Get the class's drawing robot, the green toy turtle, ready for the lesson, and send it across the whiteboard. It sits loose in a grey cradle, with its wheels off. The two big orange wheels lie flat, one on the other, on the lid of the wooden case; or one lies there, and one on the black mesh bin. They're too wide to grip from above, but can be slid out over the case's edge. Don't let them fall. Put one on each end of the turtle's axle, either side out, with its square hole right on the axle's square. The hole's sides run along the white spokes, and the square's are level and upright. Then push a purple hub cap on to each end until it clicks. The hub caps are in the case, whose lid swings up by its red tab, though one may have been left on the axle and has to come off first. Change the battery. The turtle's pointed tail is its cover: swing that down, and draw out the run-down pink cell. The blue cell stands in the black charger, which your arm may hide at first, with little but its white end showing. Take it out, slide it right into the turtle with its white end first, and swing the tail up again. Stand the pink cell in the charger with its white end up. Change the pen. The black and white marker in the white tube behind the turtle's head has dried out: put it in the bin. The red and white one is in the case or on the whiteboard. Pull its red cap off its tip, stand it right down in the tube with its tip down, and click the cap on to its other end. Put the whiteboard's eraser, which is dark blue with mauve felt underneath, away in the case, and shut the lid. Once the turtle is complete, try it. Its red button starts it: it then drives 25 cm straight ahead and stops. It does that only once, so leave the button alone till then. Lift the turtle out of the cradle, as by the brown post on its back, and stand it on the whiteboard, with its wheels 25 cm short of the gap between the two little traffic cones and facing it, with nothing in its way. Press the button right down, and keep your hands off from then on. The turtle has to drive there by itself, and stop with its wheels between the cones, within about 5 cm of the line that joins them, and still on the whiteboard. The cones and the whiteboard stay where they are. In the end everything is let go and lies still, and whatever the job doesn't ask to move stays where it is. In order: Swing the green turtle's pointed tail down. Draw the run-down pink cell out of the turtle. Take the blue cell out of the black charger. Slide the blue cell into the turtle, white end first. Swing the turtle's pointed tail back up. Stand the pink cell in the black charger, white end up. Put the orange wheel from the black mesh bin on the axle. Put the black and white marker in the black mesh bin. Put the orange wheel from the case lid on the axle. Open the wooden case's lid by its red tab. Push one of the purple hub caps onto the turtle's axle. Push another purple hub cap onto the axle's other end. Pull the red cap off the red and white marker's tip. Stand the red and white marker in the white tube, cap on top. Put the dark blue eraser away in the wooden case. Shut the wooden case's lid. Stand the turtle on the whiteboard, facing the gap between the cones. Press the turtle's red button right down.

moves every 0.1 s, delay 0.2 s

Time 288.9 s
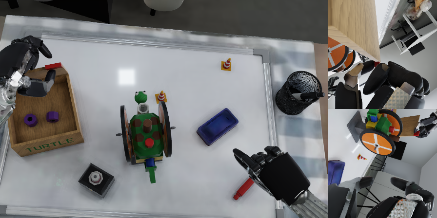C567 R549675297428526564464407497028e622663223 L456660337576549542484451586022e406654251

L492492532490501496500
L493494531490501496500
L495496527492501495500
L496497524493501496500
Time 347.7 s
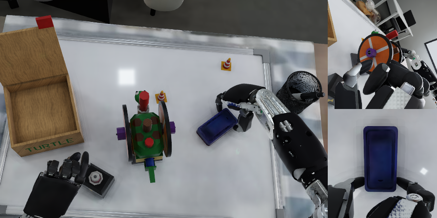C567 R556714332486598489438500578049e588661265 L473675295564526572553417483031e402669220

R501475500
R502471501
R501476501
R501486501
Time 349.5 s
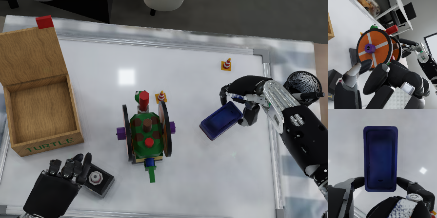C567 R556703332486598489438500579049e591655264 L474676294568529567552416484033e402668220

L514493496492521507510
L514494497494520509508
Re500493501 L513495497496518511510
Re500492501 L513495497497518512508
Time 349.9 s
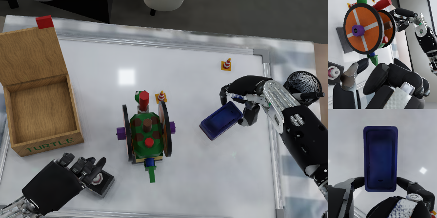C567 R556703332486598489438500579049e591655264 L481673291583544533552417479043e399660227

R502498500 L513495497498518514510
L513495497499518516508
L512495497501516516509
L512494499502514515507
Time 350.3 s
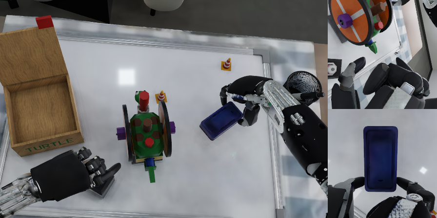C567 R556703332486598489439500579049e591653265 L486672289580559511559425469052e399654234

R497490490502500501490 L513495498504514517510
R495481480503500502490 L514494497506515519508
R494472470504500504490 L513494497506513518508
R492467463505501505490e534477477 L512494498506511516507
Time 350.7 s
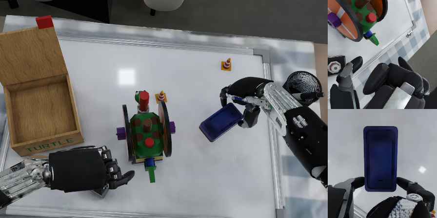C567 R555700330485599491439498579049e595651263 L491671287560580495568445451061e402651244

R491470466506501505490e528478479 L513494497508511518507
R490475472506500504490 L514494497510511521506
R488478474506501506490 L514493497510510518505
R486478475508501507490 L513494497510509515500
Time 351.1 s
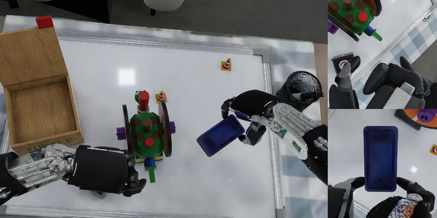C567 R552688316479598499441488580049e607644254 L496670285534594496570472434067e407649254

R484483477509501507490 L513495496512508518500
R481485480509502508490 L514494495514508521500
R478489483510502509490 L514494495513508518500e523477525
R476492485511502510490 L513495496512507515500e521474521
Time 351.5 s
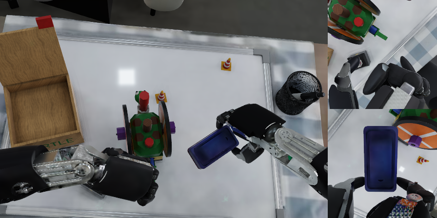C567 R545679307470594513445472579049e612642248 L501669284507599510565504424069e415646264

R476493485512503511490 L513494497516505519500
R475493485512503511490 L515494496519506522500
R474492483511502510490 L516494494519506521500
R475490482511501510490 L515495494518505519500e539463515
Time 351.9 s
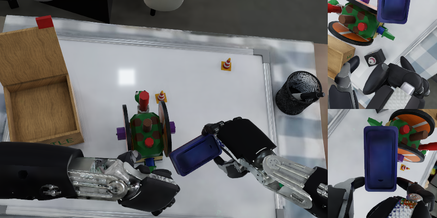C567 R535675301458585531455450574049e613645246 L505667282481593533553537424069e426636273

R479489483510501509490 L512496495514504514500e532463508
R482490484508501507490 L508494499511503511500
R490494490504500504490 L505497499506501506500
R497498496 L502499500e505492500
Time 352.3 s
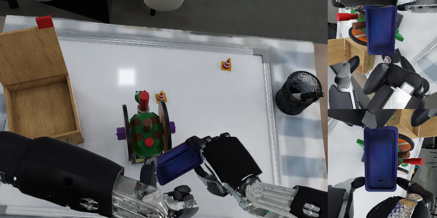C567 R525671295449573546465434566049e612649247 L510666280463575554536566434069e440625279

hold
hold
hold
hold
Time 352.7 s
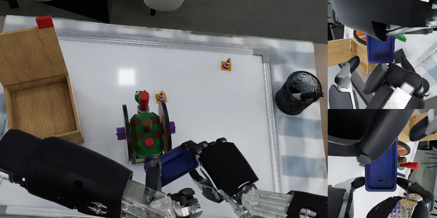C567 R524670293447571547466432565049e612650248 L511665280461572557533569436069e443622279

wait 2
L498506504
L495511508
L493513508498500500500
L494512507e496491496
L496508504e500487496
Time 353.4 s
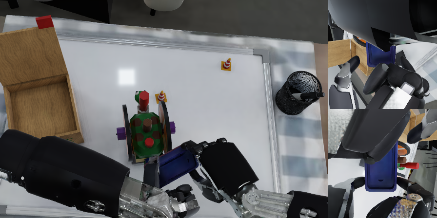C567 R524670293447571547466432565049e612651248 L510668282462572558534569436069e442623279

L499499503
L500500500501500500460
L500500500500500500460
L500500500500500500460
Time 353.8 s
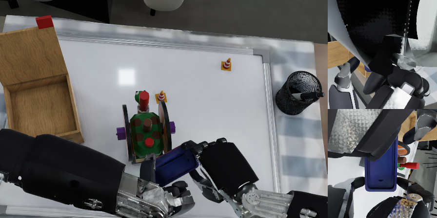C567 R524670293447571547466432565049e612651248 L509670283462573557534568435069e441621278

L500500500500500500460
L500500499500500500460
L500500499500500500460
hold
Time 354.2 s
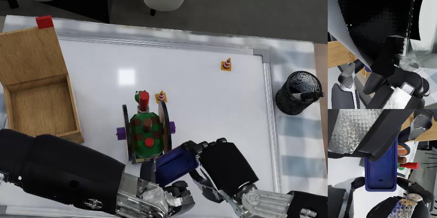C567 R524670293447571547466432565049e612651248 L509670284462573557534568435049e441621278

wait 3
R500500501500500500527
R500500501500500500527
R500500501500501500519
R500501500500500500505
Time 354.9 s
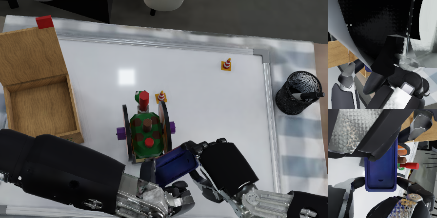C567 R524670293447571547466432565049e612651248 L509670283462573557534568436049e441621278

hold
hold
hold
R508491494 L489493507499493496490
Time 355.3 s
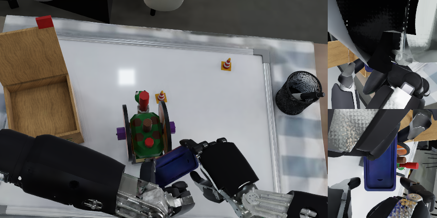C567 R524670293447570547466431564065e613650247 L509670283462573557534568435049e440621277

R515482488 L477486513498487492490
R517488493508498504500 L470485516497483490490
R516498500514495507500 L468487516497482489490e467486474
R517507504514495507500 L467490517497482489490e469488473
R516508506515496507500 L467491518498482490490
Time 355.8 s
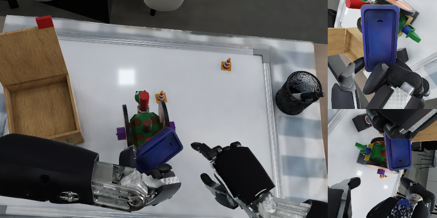C567 R529665291443564552467425557066e617648241 L500666288461580546553561441049e430620272

R517510507515497505500 L467497518497481489490
R517511507515497504500 L467500517497481489490
R518511508516497503500 L467503517497482489490
R519511508516497501500 L468506517497483489490
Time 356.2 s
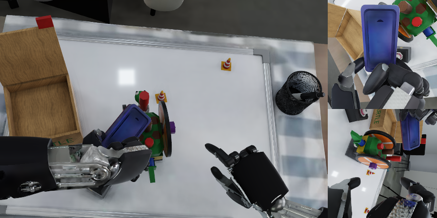C567 R536668293434544560471410534066e621650233 L487663296464587532576548455049e418617262

R521512509515496499500 L468510516497483490490
R522513510514496497500 L469512515497483491490
R522512510511496495500e502507493 L469515515497483491490
R520511509509496493500e502507493 L469518515497483491490
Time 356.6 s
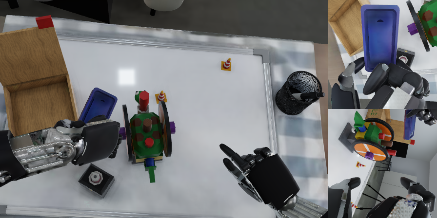C567 R544672296429528565470405509066e622651230 L475666303472594520591533474049e411619255

R512506506505498497500 L469522514497483491490
R503502503 L469524514497483491490
L470525513496484491490
L472525512497486492490
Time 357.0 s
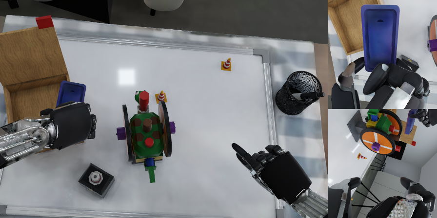C567 R550675298428526564464407497066e623653228 L465672309481597512598520493050e408620251

Re500509496 L472529513497486492490
Re500510495 L472532513496485491490
L478528509497488493490
L483522506498491496490
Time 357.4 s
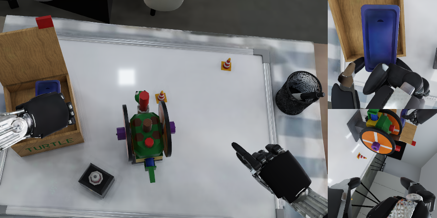C567 R550675298428526564464407497066e623655227 L454682315493600504599507514050e407622251

L491512503499495498490
L497505500e498506499
Le498505499
L499502499
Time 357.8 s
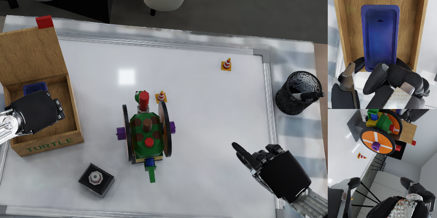C567 R550675298428526564464407497066e623656227 L447690319500600501596500527050e407625252

hold
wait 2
L500510501
L500519501
L500523500
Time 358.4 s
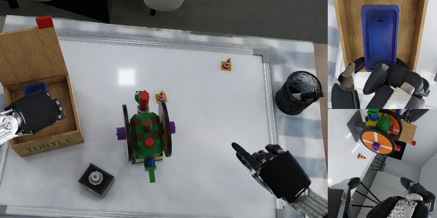C567 R550675298428526564464407497066e623656227 L447691319500600501596500528050e406626252

L499522500
L499517500
L499512499
L500506499500500500523
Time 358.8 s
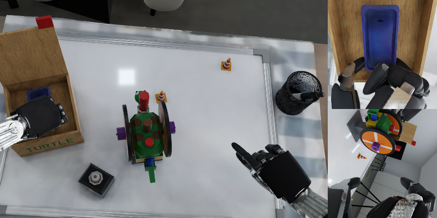C567 R550675298428526564464407497066e623656227 L447699319500600501596500528050e408630255

L500503499500500500523
L499501500500500500518
L499501500500500500505
hold
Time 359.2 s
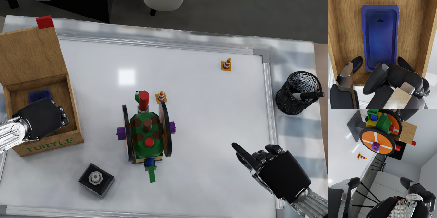C567 R550675298428526564464407497066e623656227 L447701319500600501596500528060e408631256

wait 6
Le495513494
Le490526488
L499504497e490531486
L499505496e494525489
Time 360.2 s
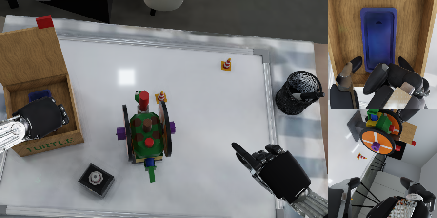C567 R550675298428526564464407497066e623656227 L447700320500600502596500527062e407634254

L499504496
L500502498
hold
hold
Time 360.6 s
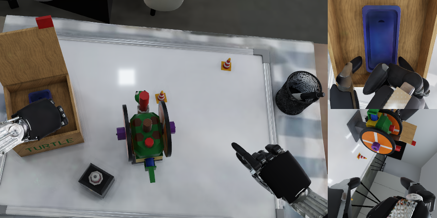C567 R550675298428526564464407497066e623656227 L447701319500600501596500528062e404642251

hold
L500485500
L500472500
L500461510499493494496
L500458518496486488500
L500462521496485487500
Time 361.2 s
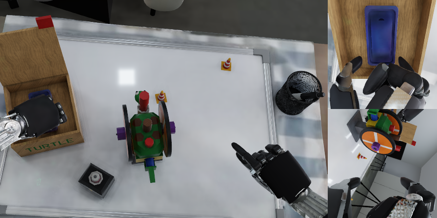C567 R550675298428526564464407497066e623656227 L447694320502600499595498530062e404639250

L501467520497485487500
L502468519497485486493
L501467520497485486493
L501466519497485487493
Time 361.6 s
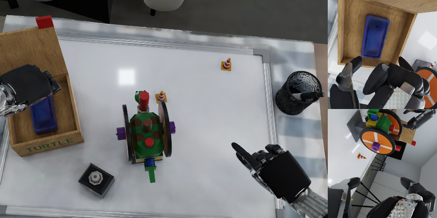C567 R550675298428526564464407497066e623656227 L447680327522597494585484551060e405638252

L502466518497485487495
L502467518497486487494
L502468517497487488500
L503467517497487487494
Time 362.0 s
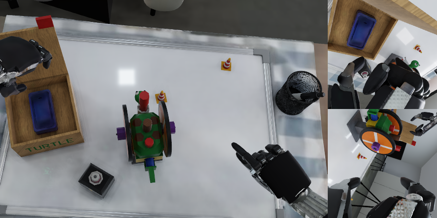C567 R550675298428526564464407497066e623656227 L448666335541591495567474570050e407638256

L503466518497486486495
L502468519496485486495
L503469520496485486500e513488515
L503473519496485486500e513487513
